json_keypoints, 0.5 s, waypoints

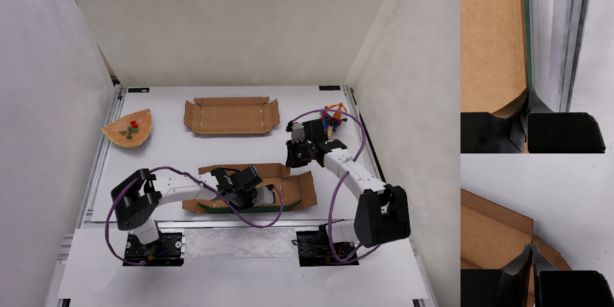R 285 -190 78, 42 39 -82, 36 -90 -24, 2. L 121 -14 32, -1 -42 -91, -100 -3 3, 2. Camera -181 18 937, 51 1 -86, 0 -100 -1
{"right": {"points": [234.2, -236.0, 176.8, 280.9, -179.7, 81.0, 289.0, -199.7, 75.7]}, "left": {"points": [122.4, 36.8, 141.1, 109.7, -13.9, 32.5, 132.2, -13.3, 31.9]}}

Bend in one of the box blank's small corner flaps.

{"right": {"points": [196.6, -207.3, 161.2, 265.3, -171.7, 68.9, 269.2, -191.2, 66.5]}, "left": {"points": [123.9, 34.3, 141.8, 116.2, -16.9, 33.1, 136.2, -16.3, 33.2]}}
